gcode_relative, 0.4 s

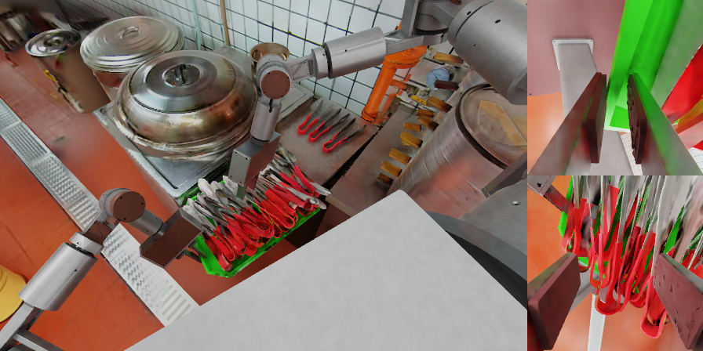R 389 -168 179, -11 34 -94, 45 -82 -35, 46. L 350 20 -3, -41 -37 -83, 18 -93 33, 12. Base. Head -30 56. Camera 53 -30 764, 50 -28 -82, -49 -87 0

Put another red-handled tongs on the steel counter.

T1 G91 G1 X-14.0 Y25.3 Z-10.7 A0.3 B0.2 C1.0 S44.6
T2 G91 G1 X0.0 Y-0.3 Z0.0 A0.0 B0.0 C0.0 S0.0
